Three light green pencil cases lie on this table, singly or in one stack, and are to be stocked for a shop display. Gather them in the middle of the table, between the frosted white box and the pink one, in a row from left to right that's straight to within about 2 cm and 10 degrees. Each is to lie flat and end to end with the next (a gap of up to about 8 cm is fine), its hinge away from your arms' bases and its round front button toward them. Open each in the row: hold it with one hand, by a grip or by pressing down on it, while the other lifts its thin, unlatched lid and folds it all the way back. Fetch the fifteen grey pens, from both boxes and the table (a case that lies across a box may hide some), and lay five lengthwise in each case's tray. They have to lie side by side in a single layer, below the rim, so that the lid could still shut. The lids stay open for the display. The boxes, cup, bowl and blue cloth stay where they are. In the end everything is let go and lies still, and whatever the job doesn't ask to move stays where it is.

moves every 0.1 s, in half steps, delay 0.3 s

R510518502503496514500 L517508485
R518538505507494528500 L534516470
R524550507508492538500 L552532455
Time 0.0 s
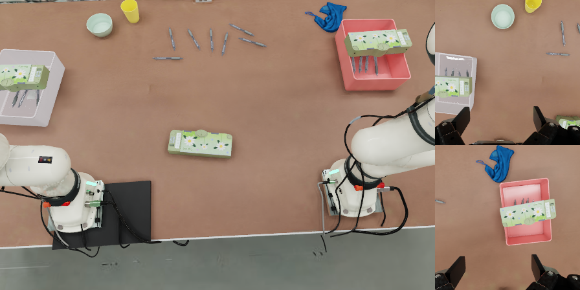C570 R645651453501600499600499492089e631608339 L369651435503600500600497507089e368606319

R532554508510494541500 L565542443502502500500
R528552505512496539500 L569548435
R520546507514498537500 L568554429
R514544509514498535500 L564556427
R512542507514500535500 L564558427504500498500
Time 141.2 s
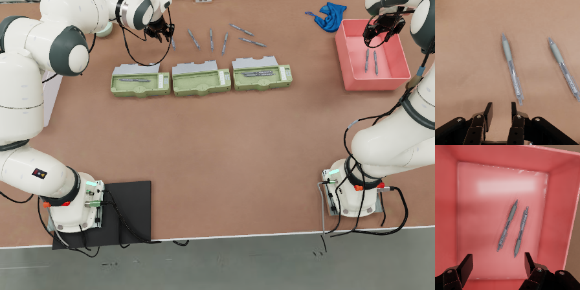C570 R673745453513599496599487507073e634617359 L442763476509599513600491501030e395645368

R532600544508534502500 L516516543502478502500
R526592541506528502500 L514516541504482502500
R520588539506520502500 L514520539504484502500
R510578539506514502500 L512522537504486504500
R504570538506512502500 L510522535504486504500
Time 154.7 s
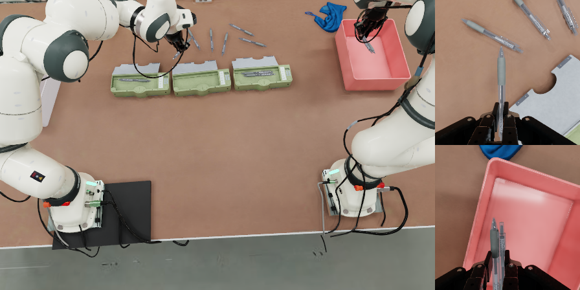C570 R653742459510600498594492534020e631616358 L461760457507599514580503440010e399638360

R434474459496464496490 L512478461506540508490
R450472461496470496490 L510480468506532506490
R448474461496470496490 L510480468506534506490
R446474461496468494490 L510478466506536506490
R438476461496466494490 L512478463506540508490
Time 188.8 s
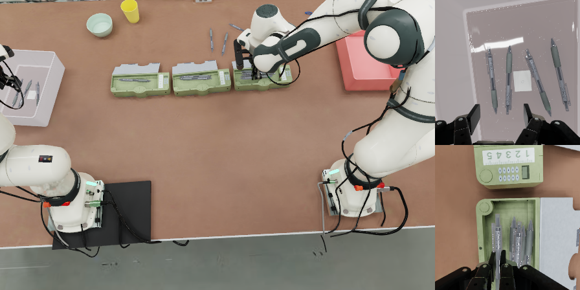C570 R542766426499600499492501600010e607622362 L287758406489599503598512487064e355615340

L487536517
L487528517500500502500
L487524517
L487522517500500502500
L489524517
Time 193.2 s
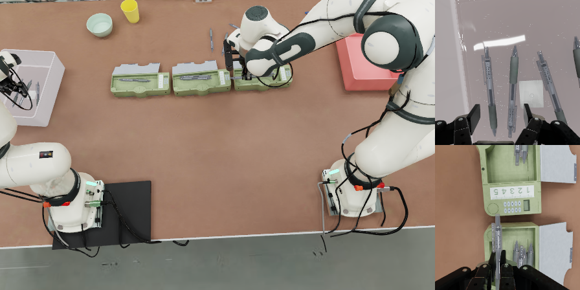C570 R528760423497600505492494600010e602622359 L285772408489599501599511488064e351624352

R397502517518496499490 L487524511
R393508519518498499490 L485524513
R393512521518498499490 L485524513
R393514521518498499490 L485524513
R395512521518498499490 L485524515
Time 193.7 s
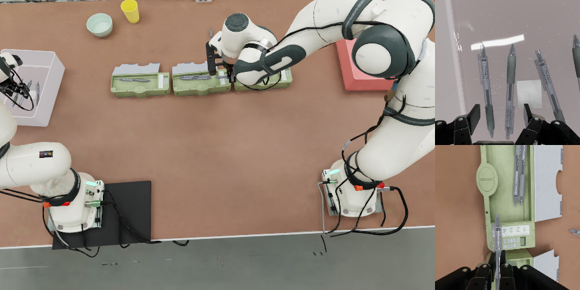C570 R513756421496599516491484598010e596623356 L285774408490599501599510488064e351624352

R395512521518498497490 L485522515500500504461
R395514523520498497490 L485520515500500504461
R395514523520498495490 L485516515502500504463
R407528523518498495490 L487518513500500504481
R421540524514498495490 L498524508
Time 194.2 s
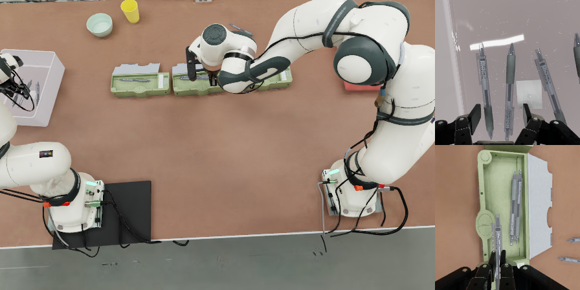C570 R494755420494596526491474596010e587628355 L285775408490599501599510488054e350624353

R435550527512500497490 L502526508
R446552529510500496490 L502526508
R460552530510500496490 L502524508
R471548529508500494490 L504522506
R481544527508500496490 L504520506498500500474
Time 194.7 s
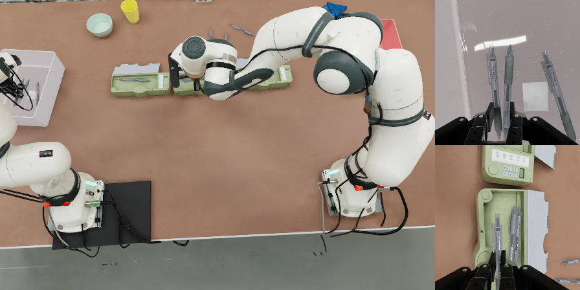C570 R478759419493594533489466594010e577636355 L283774409488599502599512488026e350625353

R500500500500500500490 L500500500
R500500500 L500500500500500500504
R500494500 L498500500500500500506
L498500498500500500506
R506502502
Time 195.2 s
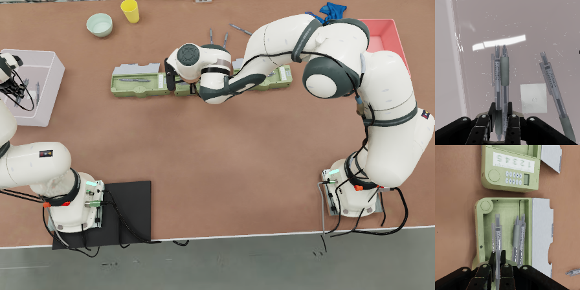C570 R475763419493594534489465593010e573641356 L284775409489599501599511487020e350625354

R508502504
R508502504
R508502504
R506502502
R506504502
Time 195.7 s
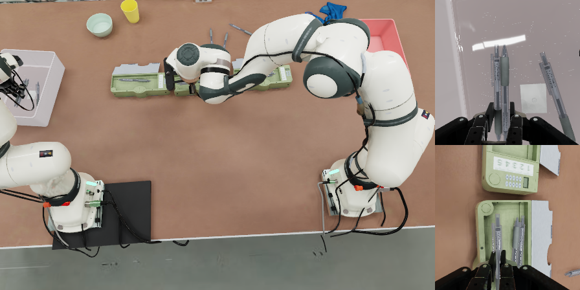C570 R475762419492594534489465593010e574641356 L284775409489599502599511487026e350625354

R504504500
R504504500
hold
hold
hold
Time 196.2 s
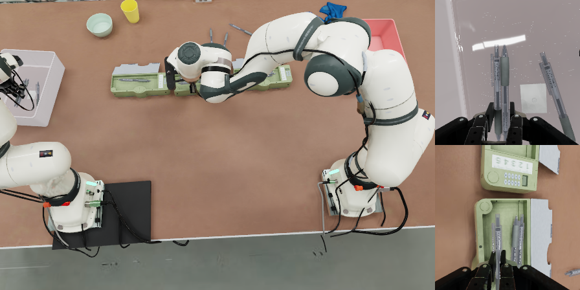C570 R475763419492594534489466593010e574640356 L284775409489599502599511487026e350625354

hold
R495510514504500496490 L496502502
R493520528508500494490 L494504506500500502500
R491520526508500494490 L494508506
R485518523506502498490 L494510506
R481522517 L494512506500500502474
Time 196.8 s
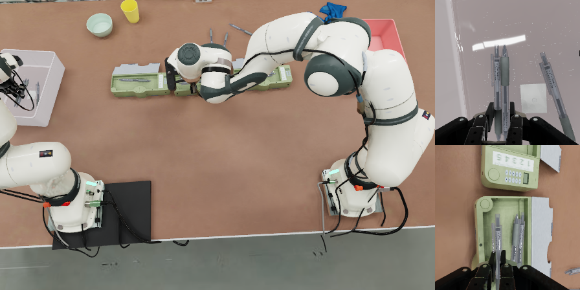C570 R476763419494594534489465593010e574641356 L284775409489599502599511487026e350625354

R481524515 L494514506500500502474
R481522513 L494488506500500502476
R481520513 L496456504500500502480e515478479
R479516515 L496426504498508502480
R479512515 L498396506498516502480
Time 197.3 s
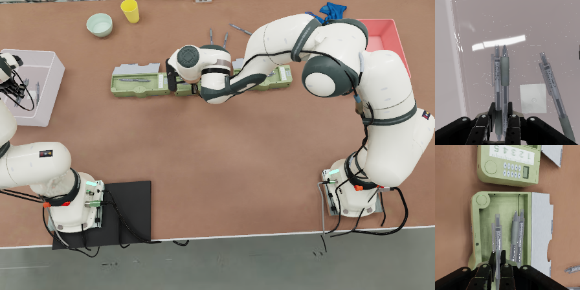C570 R477766421496593536489464593010e573642357 L284775409489599502599511487020e350625354

R479508515 L506376506496524502490
R479508515 L512394505498520500490
R479508513 L520396501498520500490
R479508513 L524398495496522500490
R481508511 L528392493496526500490
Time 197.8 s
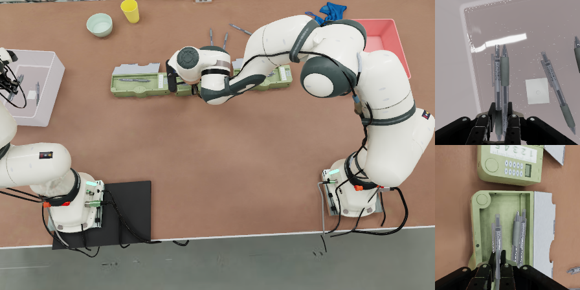C570 R477767421496593536489464593010e573643357 L282764411487599502597513480020e352621348

R486508507 L528410491496520500490
R492506504 L548414496496522500490
R496502502 L566422499496524500490
L582424504496526500490
R502496500 L570438501498520500490
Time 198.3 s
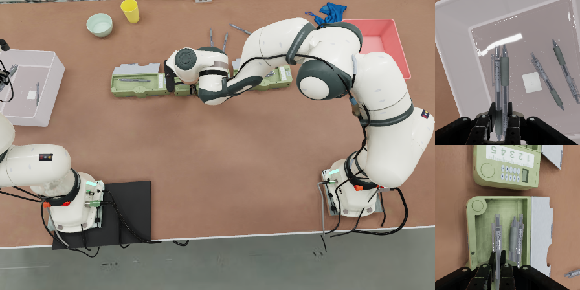C570 R475768422496593538489462592010e571645357 L283750412488599502594512469020e354615339

R502496498 L578454502498520500490
R504496496 L584468504496520502490
R504498496 L598476507496522502490
R504498496 L584478506496518502490
R504498496 L586478508496518502490
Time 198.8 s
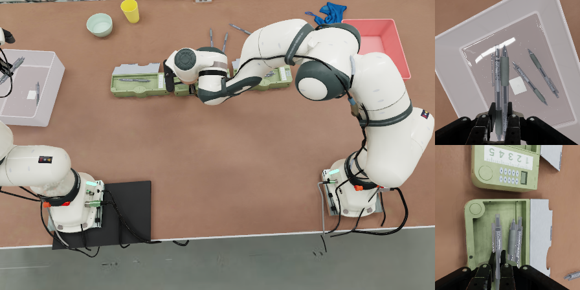C570 R474768423495592538489462592010e571646357 L295741416488599502588511454020e357611331

R504498496 L586478508496518502490
R504498496 L596478511496520504490
R504498496 L580480506498516504490
R504498496 L582480506498516504490
R504498496 L584480506498518502490
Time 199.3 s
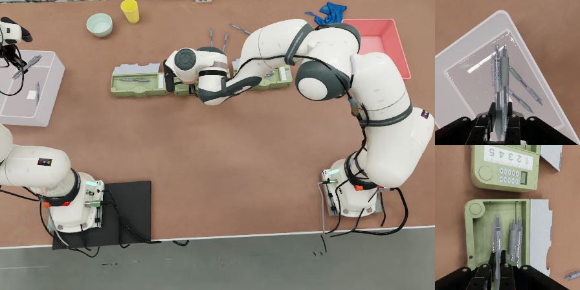C570 R474768423495592538489462592010e571646357 L310741420489599502580510441020e360610329

R504498496 L592480509498520502490
R504498496 L576478504498516504490
R504498496 L580480502498518504490
R504498496 L582480502496520504490
R504498496 L592482503496522504490
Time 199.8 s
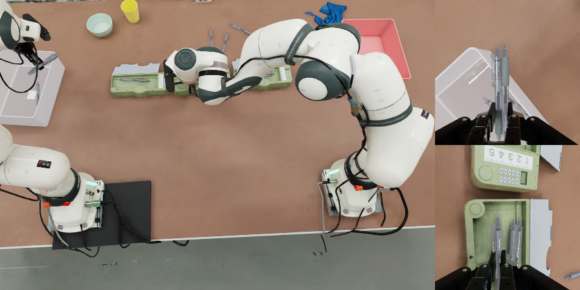C570 R474768423495592538489462592010e571646357 L324742424489599502573509432020e362609329

R504496498 L574480500498518504490
L576482500498520504490
L576484498498522506490
L586486498496524506490
L570486495498520506490
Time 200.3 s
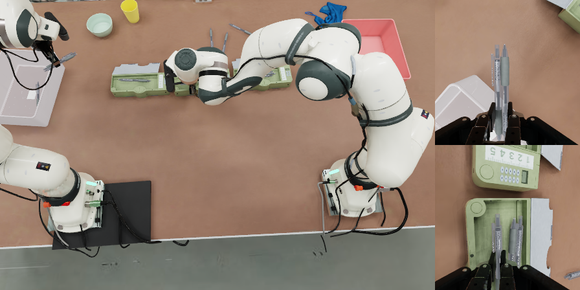C570 R475768422495593538489462592010e571645357 L339742427490599502564508424020e365609329

R498502498 L574490494498520504490
R498502498 L574494494498522506490
L582498492496526506490
L568496493498522506490
L571502491498522506490
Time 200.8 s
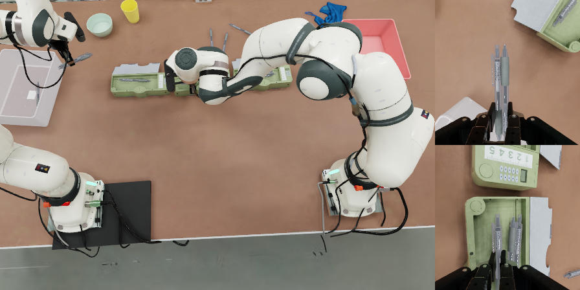C570 R475768422495593538489462592010e571645357 L355743429490599502553507415020e368609329

L571506489496522506490
L579512488496526506490
L563510491498522506490
L567512487500522506490
L569516485502524506490
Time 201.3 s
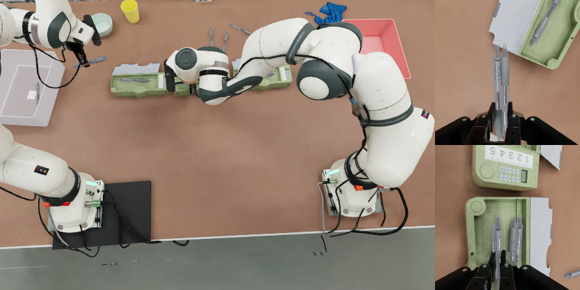C570 R475768422495593537489462592010e571645357 L369744428490600501542505409020e371609330

L577518484502526506490
L561514487504520504490
L563516487514522503490
L567520487526524499490
L557516485528522499490
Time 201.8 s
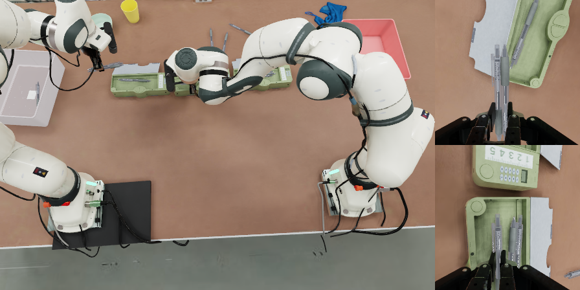C570 R475768422495593537489462592010e571645357 L383748426490599501529504404020e374610331

L567522475530520497490
L573522472534522498490
L567516475530518497490
L559524475526514495490
L547530482524510495490
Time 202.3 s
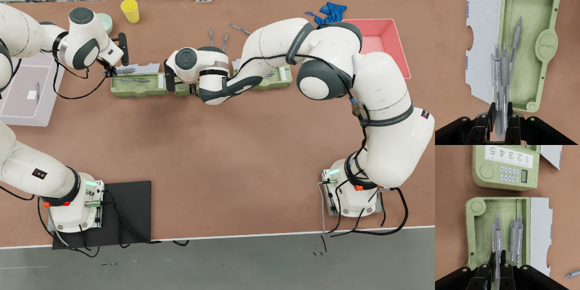C570 R475768422495593537489462592010e571645357 L395754425492598516514517402020e376610332

L537534488522506495490
L533534490518504495490
L532530494514504495490
L526516503510502496490
L519512513508502498490e523514521
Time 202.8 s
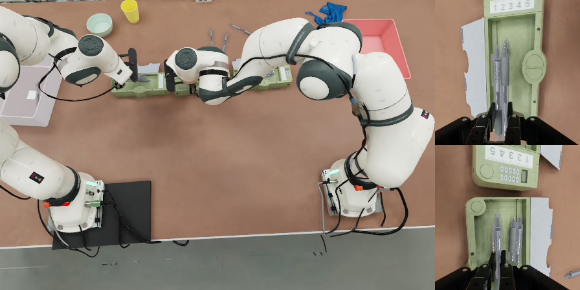C570 R475768422495593537489462592010e571645357 L404760420496594533505533406020e379612334

L515510515e517512519
L509510514
L509512512
L509514510
L507512510
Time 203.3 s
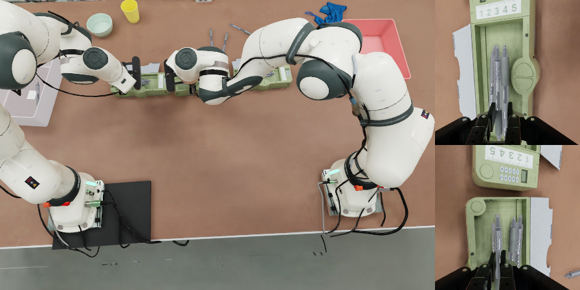C570 R475768422495593537489462592010e571645357 L406764419497593536504536407020e384614338

L506506510
L506500510
L507496510
L508492508
L510490508
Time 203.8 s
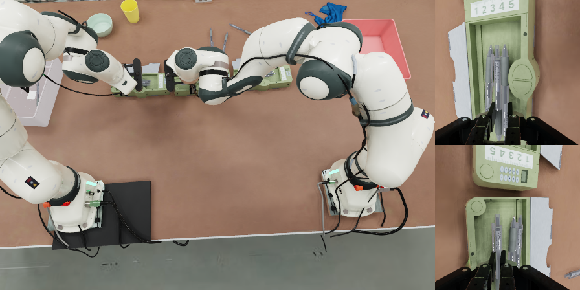C570 R475768422495593537489462592010e571645357 L406768419497593536504536407020e386616341

L508492508
L508492506
L506496504
L504498502
hold
